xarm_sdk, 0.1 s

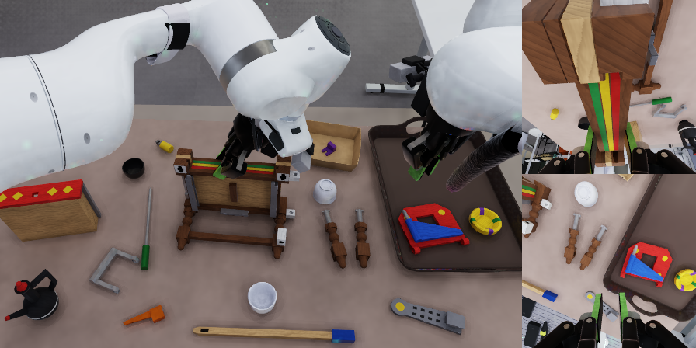R 449 -310 225, 1 5 -100, 48 -88 -4, 23. L 508 39 151, 5 51 -86, -100 7 -1, 36. Camera 12 -52 743, 63 2 -78, 3 -100 0
right.set_servo_cartesian([448.7, -310.4, 224.9, -177.8, -1.7, 28.4])
right.set_gripper_position(222)
left.set_servo_cartesian([507.6, 38.7, 150.9, -179.2, 30.7, -93.6])
left.set_gripper_position(350)

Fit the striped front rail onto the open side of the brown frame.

right.set_servo_cartesian([448.7, -310.4, 224.9, -177.9, -1.6, 28.4])
right.set_gripper_position(219)
left.set_gripper_position(507)
